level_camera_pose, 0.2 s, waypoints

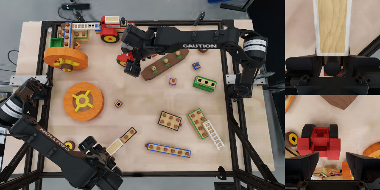R -50 688 305, -48 87 15, -30 0 -95, 55. L -152 719 -111, 2 100 0, 68 -1 -73, 31. Camera 805, 0 98 20, 100 0 0
R487672326452587515470500405055 L462680222502600500568499427031

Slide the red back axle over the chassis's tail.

R487673326452587515470500405055 L462680222502600500568499427000
